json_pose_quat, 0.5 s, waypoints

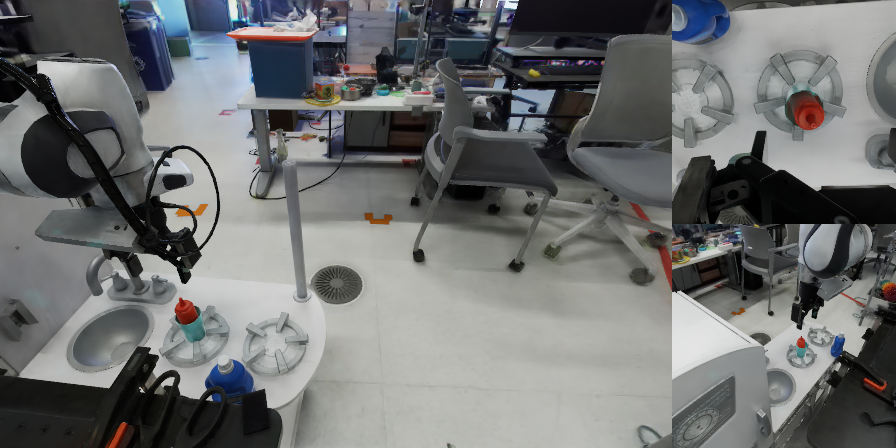R 548 3 202, -3 1 -100, 0 100 1, 88. Camera 194 -351 622, 79 11 -60, 14 -99 1
{"arm": {"position": [0.548, 0.003, 0.202], "rotation": [0.017, -0.001, -1.000, -0.004], "gripper": 0.088}}

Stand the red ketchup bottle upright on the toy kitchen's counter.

{"arm": {"position": [0.557, -0.001, 0.162], "rotation": [0.001, -0.006, -1.000, 0.000]}}
